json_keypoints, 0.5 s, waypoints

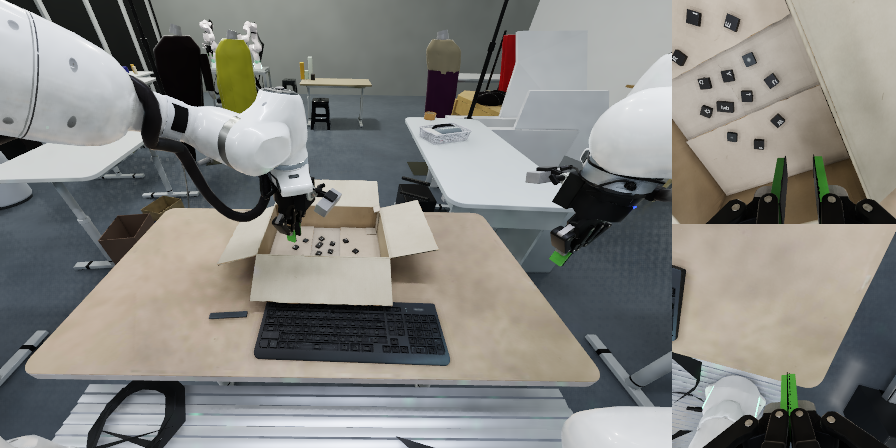R 314 -474 214, 0 0 -100, 34 -94 0, 0. L 469 83 137, 2 0 -100, -93 37 -2, 25. Camera -53 -23 574, 79 -1 -61, 0 -100 2
{"right": {"points": [313.5, -474.2, 333.8, 310.4, -464.7, 213.8, 317.3, -483.5, 213.9]}, "left": {"points": [466.9, 83.0, 256.6, 448.4, 91.0, 136.2, 490.6, 74.0, 137.2]}}

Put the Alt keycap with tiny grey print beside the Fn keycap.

{"right": {"points": [313.4, -474.1, 333.7, 310.3, -464.3, 213.7, 317.3, -483.5, 213.7]}, "left": {"points": [571.5, 68.6, 181.3, 552.4, 80.7, 61.3, 590.9, 57.4, 61.3]}}
